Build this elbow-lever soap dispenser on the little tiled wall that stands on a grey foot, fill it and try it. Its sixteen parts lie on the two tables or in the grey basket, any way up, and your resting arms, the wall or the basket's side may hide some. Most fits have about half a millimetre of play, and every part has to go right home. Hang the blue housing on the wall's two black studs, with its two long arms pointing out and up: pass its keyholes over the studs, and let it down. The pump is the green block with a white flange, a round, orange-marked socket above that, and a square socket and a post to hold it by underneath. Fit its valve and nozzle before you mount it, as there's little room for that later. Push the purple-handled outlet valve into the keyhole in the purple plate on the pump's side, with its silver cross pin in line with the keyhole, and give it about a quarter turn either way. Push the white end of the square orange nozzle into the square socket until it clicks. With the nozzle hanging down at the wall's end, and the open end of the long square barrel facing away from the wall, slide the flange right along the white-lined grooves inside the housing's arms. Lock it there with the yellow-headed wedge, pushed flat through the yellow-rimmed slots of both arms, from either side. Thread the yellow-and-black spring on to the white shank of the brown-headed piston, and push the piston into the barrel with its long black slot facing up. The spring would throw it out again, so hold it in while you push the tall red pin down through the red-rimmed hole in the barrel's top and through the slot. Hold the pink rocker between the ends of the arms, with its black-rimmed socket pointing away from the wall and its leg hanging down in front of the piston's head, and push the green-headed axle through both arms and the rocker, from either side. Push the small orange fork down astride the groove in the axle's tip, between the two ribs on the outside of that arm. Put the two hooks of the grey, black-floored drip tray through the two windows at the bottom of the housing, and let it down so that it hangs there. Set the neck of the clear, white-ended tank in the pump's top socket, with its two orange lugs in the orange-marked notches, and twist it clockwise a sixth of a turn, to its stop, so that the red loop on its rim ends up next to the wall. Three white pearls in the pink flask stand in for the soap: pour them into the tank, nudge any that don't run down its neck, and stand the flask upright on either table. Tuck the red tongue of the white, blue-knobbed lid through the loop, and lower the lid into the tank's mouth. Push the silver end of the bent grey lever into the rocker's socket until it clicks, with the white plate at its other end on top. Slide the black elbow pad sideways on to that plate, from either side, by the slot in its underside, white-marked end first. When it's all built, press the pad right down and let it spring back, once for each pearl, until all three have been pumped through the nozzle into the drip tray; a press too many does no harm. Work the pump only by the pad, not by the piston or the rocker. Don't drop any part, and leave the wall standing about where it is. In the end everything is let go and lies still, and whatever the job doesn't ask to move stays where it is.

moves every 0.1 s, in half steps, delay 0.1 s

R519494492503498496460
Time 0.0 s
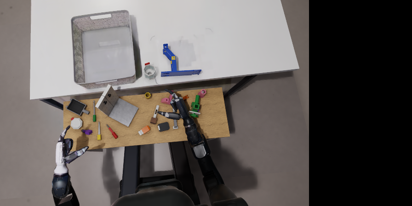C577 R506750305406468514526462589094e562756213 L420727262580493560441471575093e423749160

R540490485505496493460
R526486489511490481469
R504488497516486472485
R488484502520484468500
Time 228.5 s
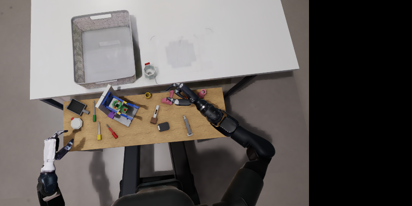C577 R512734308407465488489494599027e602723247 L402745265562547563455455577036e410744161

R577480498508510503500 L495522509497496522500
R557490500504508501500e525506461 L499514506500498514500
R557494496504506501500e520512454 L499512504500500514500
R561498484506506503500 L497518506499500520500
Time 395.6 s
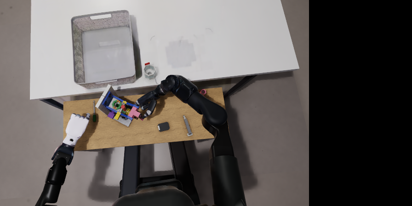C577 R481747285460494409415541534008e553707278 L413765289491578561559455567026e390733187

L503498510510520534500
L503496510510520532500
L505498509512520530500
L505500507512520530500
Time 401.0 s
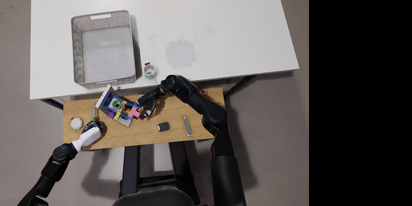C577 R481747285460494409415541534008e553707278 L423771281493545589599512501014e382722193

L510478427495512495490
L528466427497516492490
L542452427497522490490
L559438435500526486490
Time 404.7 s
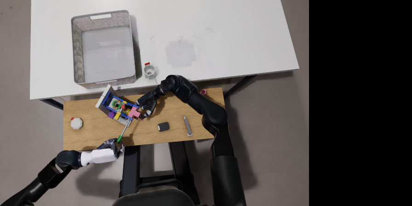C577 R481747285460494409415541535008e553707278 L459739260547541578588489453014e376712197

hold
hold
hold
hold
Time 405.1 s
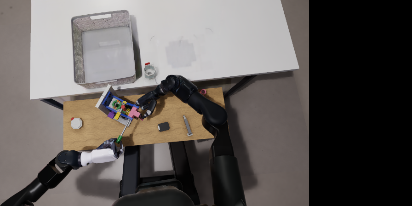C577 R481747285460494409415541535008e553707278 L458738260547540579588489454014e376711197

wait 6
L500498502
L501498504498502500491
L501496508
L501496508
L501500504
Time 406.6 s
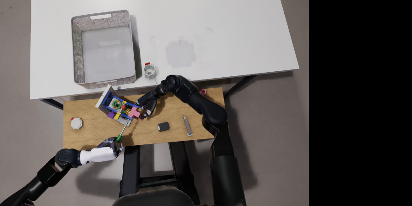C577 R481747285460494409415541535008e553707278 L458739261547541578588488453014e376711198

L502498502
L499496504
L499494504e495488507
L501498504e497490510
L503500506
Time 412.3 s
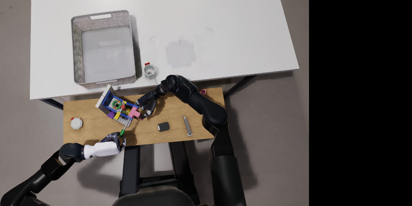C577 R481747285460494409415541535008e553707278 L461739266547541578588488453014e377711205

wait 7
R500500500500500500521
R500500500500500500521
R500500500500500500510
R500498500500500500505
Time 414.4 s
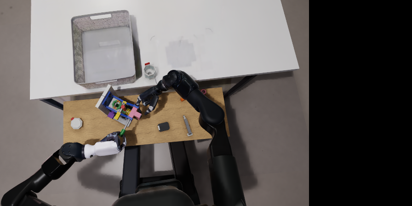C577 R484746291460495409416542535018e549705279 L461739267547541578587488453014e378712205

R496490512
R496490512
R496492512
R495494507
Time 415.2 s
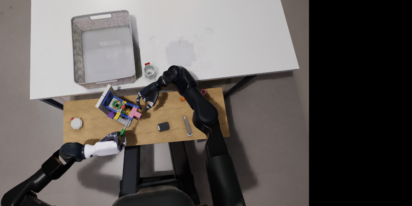C577 R484744294460495409416541535018e544703279 L461739267547541578587488453014e378712205

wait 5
L500500500500498500521
L500500500500498500521
L500498500500498500512
L502498498500500498505
hold
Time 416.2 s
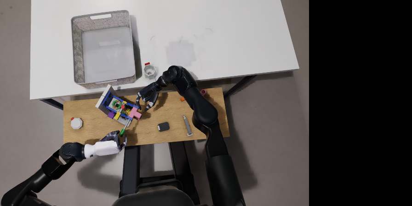C577 R483744294460495408416541534018e543703279 L461739267546541578588489454024e378711205

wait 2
L502484500
L500472500
L500454500
L496442503
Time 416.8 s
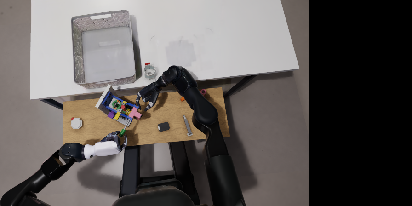C577 R483744294460495408416541534018e543703279 L462736266547541578588487454024e377711205

L497458504
L497484504e493478507
Le495486505
hold
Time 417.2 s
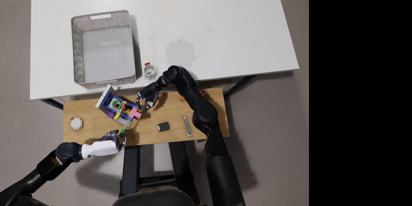C577 R483744294460495408416541534018e543703279 L462730267547541578588488454024e375706206

L498498502
L498498502
hold
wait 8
R508514501 L500500502500500500472
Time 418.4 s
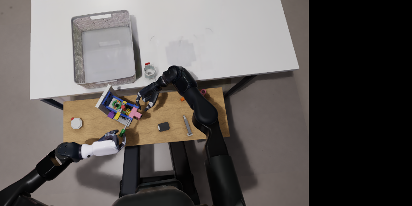C577 R483744294460495408416541534018e543704279 L461730267547541579588488454024e375705207

R518528502 L500500500500500500472
R523536493493508507500 L500500500500500500495
R522536485484512516500
R527534477479516521500e548558476 Le497488506
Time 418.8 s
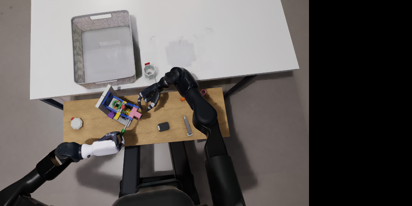C577 R485747293458489410414536536018e546707277 L461730267547541579588488454000e375705207

R528528473477518523500 Le497486508
R534522474477518523500
R539514481478520525500
R544504490484524526500
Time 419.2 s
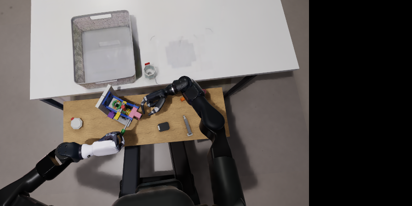C577 R488747289452468418412524542018e556717273 L462730267547541578588488454000e375704207

R549500495488526527500
R561492500493526525500
R562490502495528524500
R568484507499530522500
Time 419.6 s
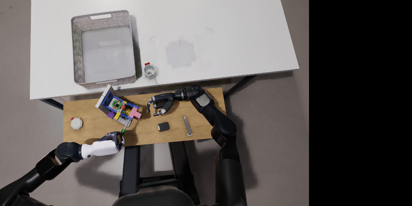C577 R495742290448454429417507556019e569724266 L462730267547541578588488454000e375704208

R571484510501532520500e577540440
R575482510504534519500e574540431
R574494502502532512500
R577498498505532509500
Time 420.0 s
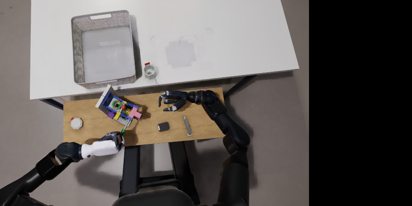C577 R506735294442448438430493571019e581728258 L462730267547541579588488454000e375703208

R580488507509534507500e564524430 Le497490506
R558496502504522503500e536524444 Le497490506
R551510493500520500500
R557504496504526501500
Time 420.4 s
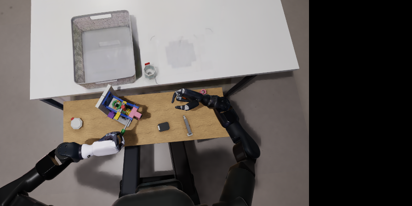C577 R518731296434447447447484583019e591732247 L462730267547541578588488454000e374702208

R554498501504524499500
R559502498505524495500e528518441
R569496499506528497500e523522433
R548508490500520500500
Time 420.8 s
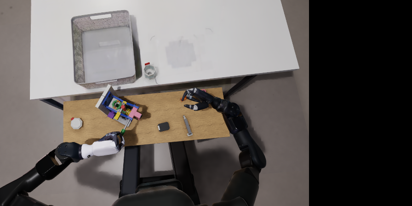C577 R529726299426450456463476590019e596734239 L462730267547541578588488454000e374702208

R546518486499520494500
R563500494505528493500
R559498496503524494500e512516443
R560506488501524492500e504520438 L490494485
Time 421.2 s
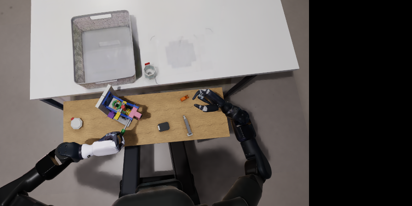C577 R540724299419452467478473594019e601735230 L462730267547541578588488454000e374702208

R557510483501526494500 L480488467
R545514482499520494500 L480492467
R554508485499522492500e506510444 L486516472497498490500
R567502485504528488500e502512440 L490534472497494475500
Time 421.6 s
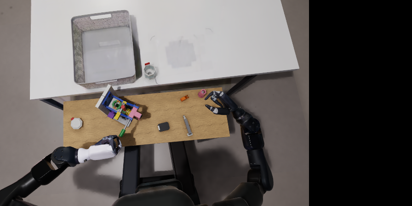C577 R551722298413456480493470595019e603737220 L459728263547540579588487454000e372700203

R549508482499522494500 L491542475495492479500
R543516478495520491500 L497548475492492481500
R553504481499524490500 L499544478496492481500
R555502481501522490500e498506453 L499546478496494483500e525564453
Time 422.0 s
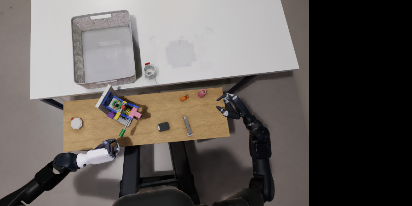C577 R564720296408461496510466593019e604738210 L456735259547533582588473461000e374707196

R530510486497512492500e486514472 L502530482497498490500e522552459
R516512488497508496500 L506516497497498494500
R516508488499508496500 L508506503
R526502489499512496500 L509502507
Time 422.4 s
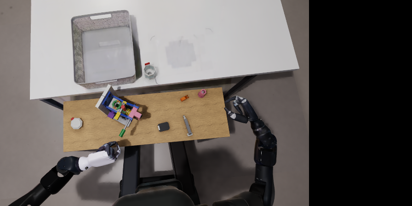C577 R570720294406465503516465592019e604739205 L456739258547532582587468463000e377714192

R521504491499510496500e491506479 L509500505e511522495
R517506490499508494500e488510484 L507500507e513522494
R509506491498506498500 L508500503
R507506493498504498500 L506504501
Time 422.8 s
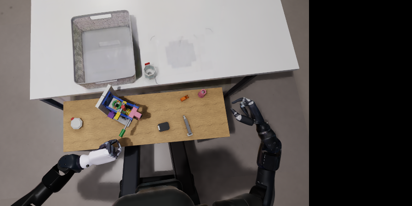C577 R574719293406468508521463591019e603740202 L457738260547532582587468463000e378717192

R513504494499506496500 L506502501
R513504494499506496500 L506502503
R509504495e491508493 L506502501
R504506499e490508497 L504502501e506512497
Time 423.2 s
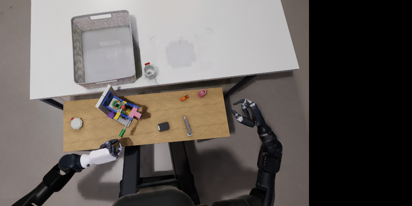C577 R577719292406469512523463590019e603740200 L458739260547532582587467463000e379718192

R496506499
R496506499
R498504500 L503502496
R498504500 L503502496
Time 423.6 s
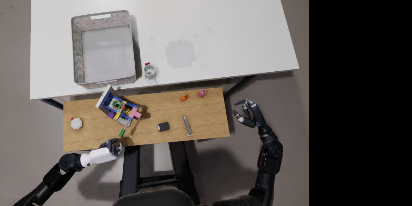C577 R577719291406469512523463590019e602740200 L458738261547531582587467463000e379718192

L503502496
hold
hold
hold
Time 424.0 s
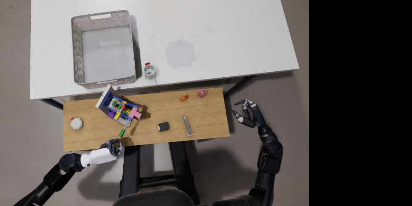C577 R577719291406469512523463590019e602741200 L458739260547532582587468462000e379719192

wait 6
L505502509
L510502517
L511500522
L509498521
L509500523
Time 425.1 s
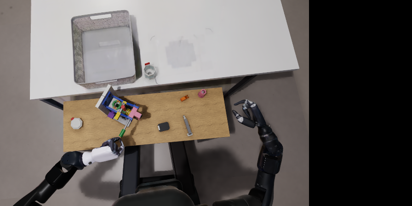C577 R577719291406469512523463590019e602741200 L460739263548531582586467462000e381720194

L509500523
L506500519
L506500515
L506500517
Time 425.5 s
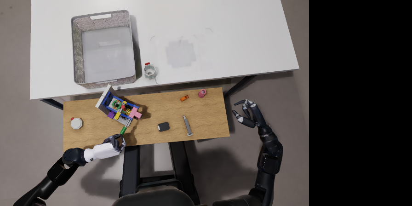C577 R577719291406469512523463590019e602741200 L461739266548531582586468461000e382722197

L506500515
L504500515
L504502513
L503502510
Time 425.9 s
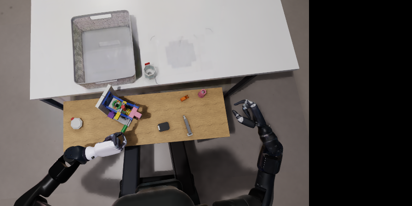C577 R577719291406469512523463590019e602741200 L462739268548531582586468461000e382722199

L501502506
L499502504
L499502504
L499502504
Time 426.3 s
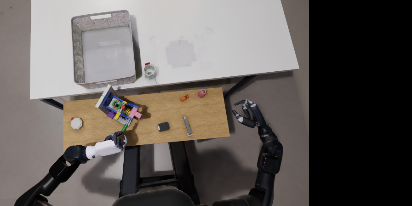C577 R577719291406469512523463590019e602741200 L463739268548531582587468461000e383722199

hold
hold
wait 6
L503500504
L507500511
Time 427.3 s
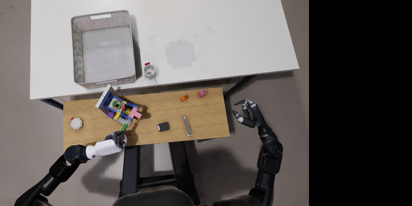C577 R577719291406469512523463590019e602741200 L463739269547531582587468462000e383723200

L507498511
L507498509
L505498511
L503498508
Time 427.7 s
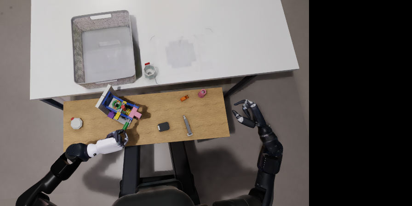C577 R577719291406469512523463590019e602741200 L464739271548531582587468462000e384723201

L501498504
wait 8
L503500504
L507500511498498500500
L507500511
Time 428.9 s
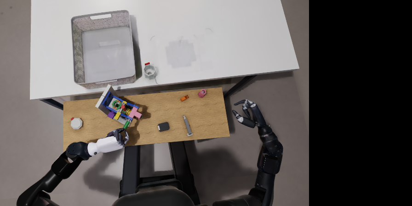C577 R577719291406469512523463590019e602741200 L465739273547532582587467463000e384724203

L505500509
L505502509
L507502511
L507502511
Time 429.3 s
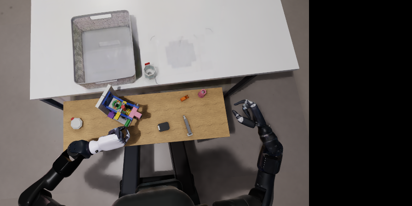C577 R577719291406469512523463590019e602741200 L465739274547532582587467463000e385724204

L503502506
L501502504
L501502504
L501502504
L499502504
L501502504
L501502504
L501502504
L501502504
L501502504
L501502504
L499502504
L499502504
L501502504
L501502504
L499502504
L501502504
L501502504
L495502495
L492502487
L488502482
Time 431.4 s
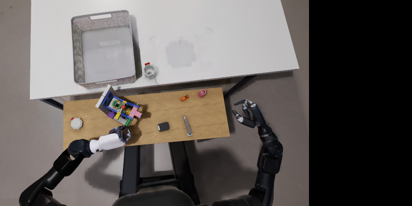C577 R577719291406469512523463590019e602741200 L466739274547532582587467463000e385724204

L490502487
L490502487
L490500485
L490500485
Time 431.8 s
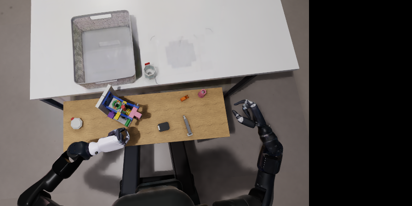C577 R577719291406469512523463590019e602741200 L465739272547533582587467463000e384724202

L490500485
L490500485
L491500491
L495498495
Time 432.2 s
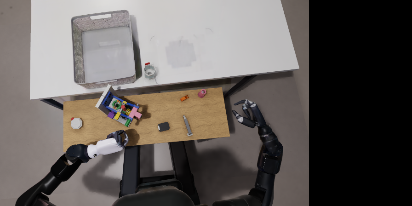C577 R577719291406469512523463590019e602741200 L464740270547533582587467464000e383723200

L496496497
L496498497
L496498497
L498498498
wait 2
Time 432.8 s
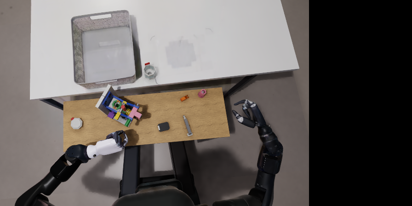C577 R577719291406469512523463590019e602741200 L463739269547533582587467464000e383722199

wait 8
R500500500500500500511 L486492482
R500500500500500500511 L473484464498498498500
R500500500500500500507 L469476494494484487500
L470472528489474478500
Re487510504 L471470549487470476500
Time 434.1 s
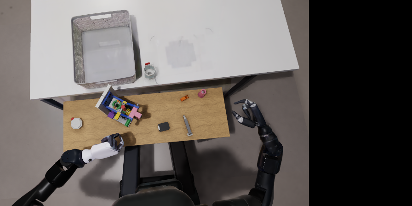C577 R577719291406469512523463590027e602741200 L457734268542532585587459472000e381721195

Re485512506 L473470549487472476500
R510504497498498498500 L472474547487472474500
R525508491495498493500 L468476544485472474500
R506528501491494481500 L467482538485474474500
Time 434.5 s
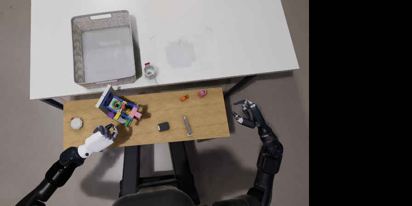C577 R578720291405471511522464591027e601741201 L451729278530534589582443494000e382723194

R477546509488492470500 L467484534487478476500e520526489
R475536509491492477500e500500516 L479494523490484485500e519526491
R476528511495494479500e495504520 L479498521488484482500
R463538517491494475500 L472498525483482476500
